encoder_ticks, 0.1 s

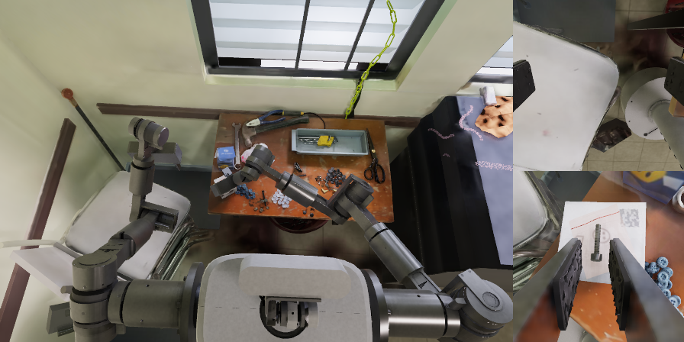R joints 159 -116 -149 -50 44 82 30, 439 190 95, 22 34 -91, 58 -80 -16, 18. L joints -120 -88 104 -109 -12 136 -21, 482 424 149, 2 0 -100, 1 -100 0, 94. Camera 14 54 1251, 39 1 -92, 4 -100 0
3852,731,358,1476,2552,2976,2390,18,687,1046,3233,808,1914,3591,1811,94

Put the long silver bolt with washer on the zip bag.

3858,731,361,1470,2555,2984,2393,17,684,1047,3232,812,1913,3590,1811,94
